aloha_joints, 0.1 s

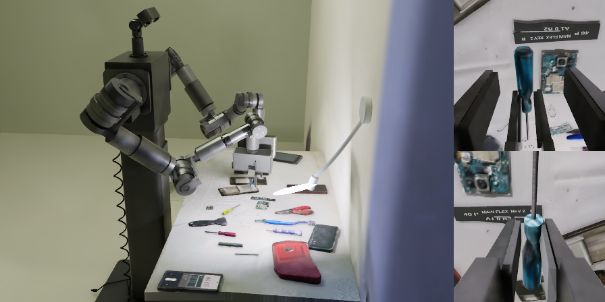R joints 136 -114 -94 -69 0 112 116, 442 -12 86, 2 25 -97, -99 11 1, 11. L joints -127 -107 145 -85 -29 111 -151, 450 28 115, -2 -15 -99, 99 -13 0, 37. Camera 511 -1777 869, -9 93 -34, 100 10 0
[-2.224, -1.872, 2.537, -1.485, -0.508, 1.935, -2.639, 0.47, 2.367, -1.993, -1.639, -1.211, -0.009, 1.963, 2.024, 0.14]

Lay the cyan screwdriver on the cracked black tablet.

[-2.196, -1.868, 2.561, -1.466, -0.486, 1.901, -2.637, 0.39, 2.372, -1.988, -1.640, -1.207, -0.008, 1.963, 2.017, 0.00]
